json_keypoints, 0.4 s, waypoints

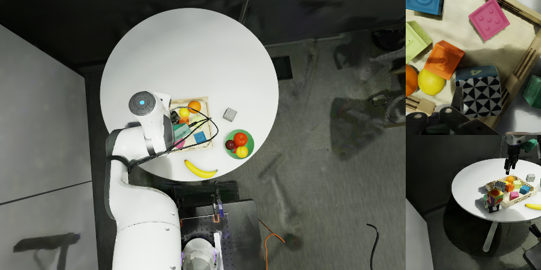R 591 74 220, -5 2 -100, -44 90 4, 88. Camera 465 -69 1020, 10 -2 -100, -11 -99 1
{"arm": {"points": [597.1, 71.5, 339.7, 614.6, 25.5, 217.6, 567.0, 122.7, 222.2]}}

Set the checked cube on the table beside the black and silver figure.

{"arm": {"points": [661.4, 85.2, 299.5, 691.2, 40.3, 179.4, 630.7, 130.2, 179.6]}}
